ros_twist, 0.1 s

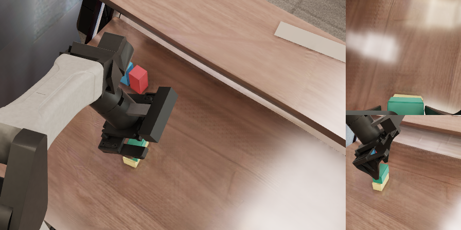R 292 54 61, 17 -47 -87, -96 -26 -5, 74. Camera 56 -212 834, 37 27 -89, 59 -80 0

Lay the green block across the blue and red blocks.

twist: {linear: {x: -0.004, y: -0.005, z: -0.008}, angular: {x: -0.01, y: 0.03, z: 0.00}}
gripper: {position: 0.072}
